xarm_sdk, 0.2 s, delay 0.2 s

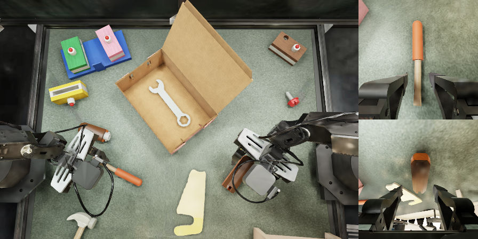R -14 -164 62, -39 32 -86, -61 -79 -2, 56. L -8 210 41, -21 -45 -87, -90 44 -1, 30. Camera -1 2 712, 18 1 -98, 1 -100 0
right.set_servo_cartesian([-14.1, -163.5, 62.0, -178.4, 30.3, -36.6])
right.set_gripper_position(818)
left.set_servo_cartesian([-8.5, 209.9, 40.5, -179.3, -30.0, -116.7])
left.set_gripper_position(434)

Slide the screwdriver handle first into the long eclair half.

right.set_servo_cartesian([-14.5, -165.9, 57.8, -179.3, 30.0, -37.1])
right.set_gripper_position(828)
left.set_servo_cartesian([-8.4, 209.8, 40.6, -179.3, -30.0, -116.7])
left.set_gripper_position(439)
